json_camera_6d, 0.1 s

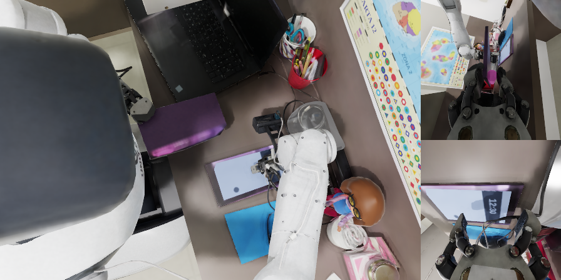R 168 69 979, -13 18 97, 96 -21 17, 111. L -159 -54 907, 73 67 -11, -17 34 93, 26. Camera 1005, 0 -16 -99
{"right": {"position": [0.168, 0.069, 0.979], "rotation": [-0.240, -0.959, 0.149, 0.962, -0.214, 0.168], "gripper": 0.111}, "left": {"position": [-0.159, -0.054, 0.907], "rotation": [-0.661, 0.657, -0.363, -0.170, 0.340, 0.925], "gripper": 0.026}}

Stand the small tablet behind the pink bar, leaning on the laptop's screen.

{"right": {"position": [0.165, 0.072, 0.992], "rotation": [-0.241, -0.959, 0.151, 0.961, -0.215, 0.173], "gripper": 0.110}, "left": {"position": [-0.155, -0.070, 0.878], "rotation": [-0.599, 0.557, -0.575, -0.257, 0.546, 0.797], "gripper": 0.000}}
